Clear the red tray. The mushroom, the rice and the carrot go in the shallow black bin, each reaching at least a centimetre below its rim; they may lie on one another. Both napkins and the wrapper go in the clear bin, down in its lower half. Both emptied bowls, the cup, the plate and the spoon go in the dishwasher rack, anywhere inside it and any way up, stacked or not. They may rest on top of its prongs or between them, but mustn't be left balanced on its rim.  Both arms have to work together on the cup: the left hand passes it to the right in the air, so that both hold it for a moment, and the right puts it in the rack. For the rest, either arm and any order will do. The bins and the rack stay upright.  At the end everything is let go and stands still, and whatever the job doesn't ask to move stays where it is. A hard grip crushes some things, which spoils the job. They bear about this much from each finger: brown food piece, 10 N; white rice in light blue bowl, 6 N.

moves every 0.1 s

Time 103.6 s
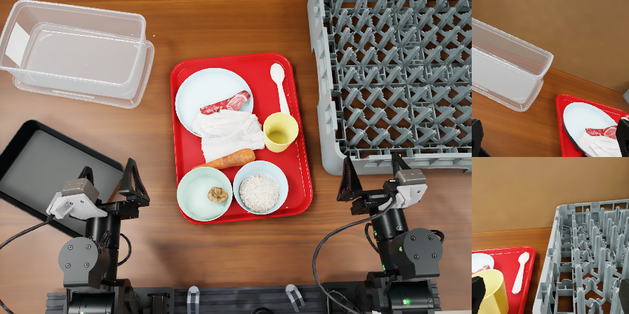C572 R563673307487505599598513512093 L444673304498508600593465505093

L510505507493502498500
L519509513486504496500
L525511517480504495500
L524503519482502494500
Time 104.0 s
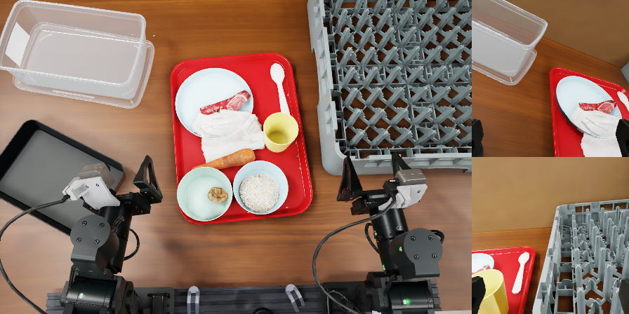C572 R563673307487505599598513512093 L451680307506528596593463505093

L523499521483500495500
L523500521483499495500
L525501522482499496500
L526503522481499497500
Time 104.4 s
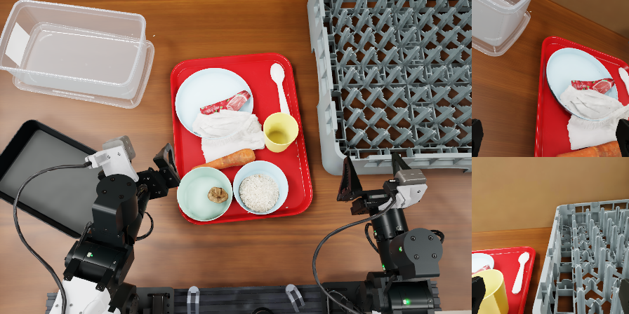C572 R563673307487505599598513512093 L459683313510547587592461510093

L527503522481500498500
L528502523482500498500
L530503523482500499500
L532502524483500500500
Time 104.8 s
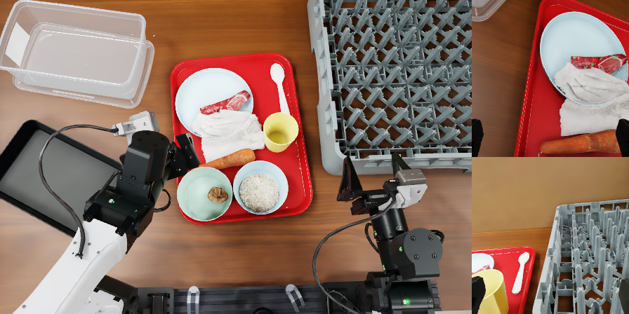C572 R563673307487505599598513512093 L469689319511572568592467520093

L533504524483500501500
L533505524482500502500
L534506524482500503500
L536506525483501504500
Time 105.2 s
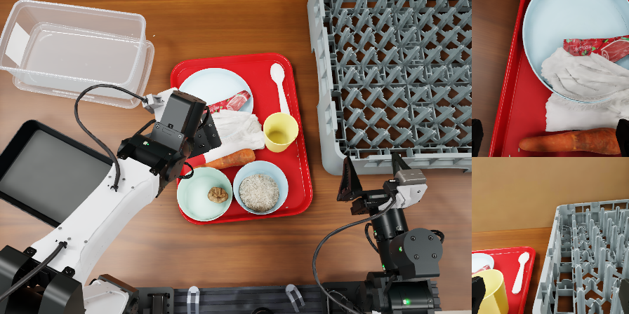C572 R563673307487505599598513512093 L478693326506588548594479527093

L535506524485501504500
L532505521487501504500
L527505517489501503500
L519502512494500501500
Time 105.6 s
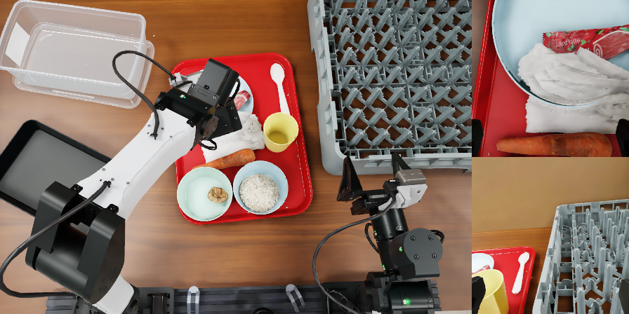C572 R563673307487505599598513512093 L487696332501595533595489528093

L516502509495500501500
L515502507495501502500
L516503509495501502500
L515504507496501502500
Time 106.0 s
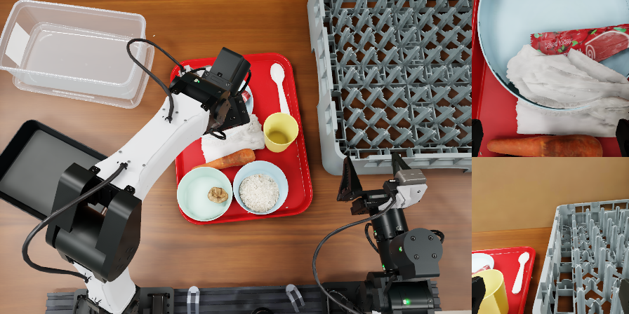C572 R563673307487505599598513512093 L490696334498596527596494529093

L514504507496501502500
L513504506496501502500
L513504506496501502500
L511504505496501502500
